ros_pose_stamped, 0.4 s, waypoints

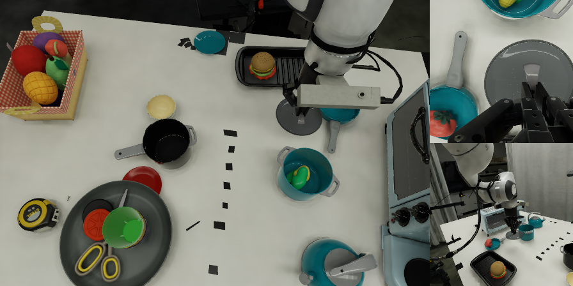R 616 -30 118, 2 -1 -100, -4 -100 1, 11. Camera 969 -234 676, -43 0 -90, -1 100 0
pose: {position: {x: 0.6163, y: -0.0305, z: 0.1177}, orientation: {x: 1.000, y: -0.020, z: 0.012, w: 0.005}}
gripper: {position: 0.0110}

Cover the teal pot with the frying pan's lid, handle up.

pose: {position: {x: 0.7039, y: -0.0255, z: 0.1390}, orientation: {x: 1.000, y: -0.012, z: -0.004, w: -0.002}}
gripper: {position: 0.0000}
